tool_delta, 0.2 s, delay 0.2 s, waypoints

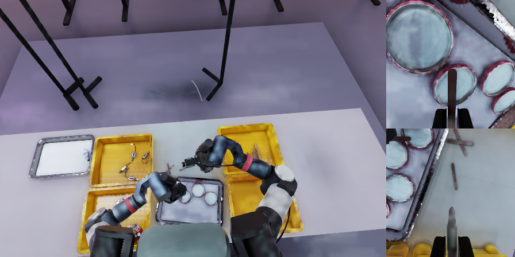R 26 1079 416, -26 95 18, -28 -25 93, 10. L -87 1212 279, 32 95 5, 85 -31 43, 7. Camera 1274, -1 87 49, 100 1 0

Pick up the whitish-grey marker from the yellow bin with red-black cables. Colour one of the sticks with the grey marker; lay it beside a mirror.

R501500500500500500490 L490463495527504530493
